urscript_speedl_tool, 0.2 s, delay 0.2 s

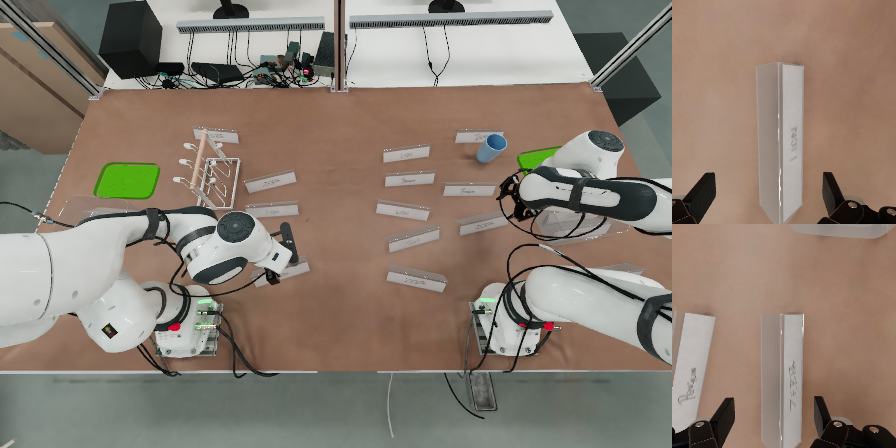R 564 812 361, -1 100 0, 25 0 -97, 69. L -209 831 176, -1 100 0, 30 0 -95, 89. Camera 936, -1 94 35, 100 1 0

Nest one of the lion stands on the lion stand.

speedl(in_tool([-0.001, 0.000, 0.002, 0.00, 0.00, 0.00]), a=5) # right
rq_move(55) # right
speedl(in_tool([0.000, 0.000, 0.000, 0.00, 0.00, 0.00]), a=5) # left
rq_move(0) # left
